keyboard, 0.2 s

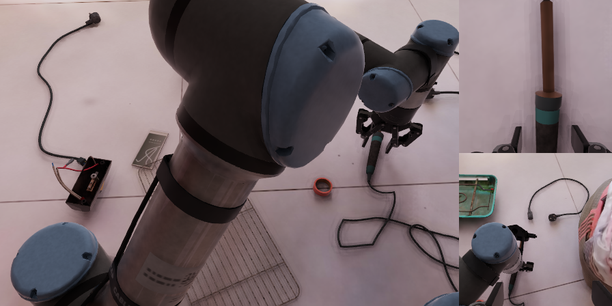R 428 283 429, 9 86 50, 98 0 -17, 87. L 355 693 524, 0 100 0, 93 0 -36, 53. Camera 715, 0 81 59, 100 0 0

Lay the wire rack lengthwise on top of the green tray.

L> a4 r28 s2
